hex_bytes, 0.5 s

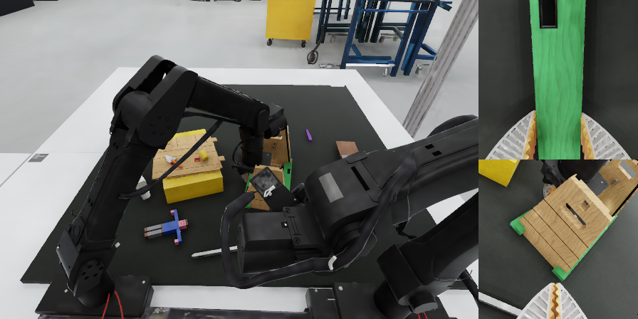R 75 378 316, -14 54 83, 78 -46 43, 0. L 37 538 542, 3 99 13, 98 0 -21, 24. Camera 563, 0 65 76, 100 0 0

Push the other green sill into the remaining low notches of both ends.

7A596B85CA9749C78FFFF800800800800800800FFF
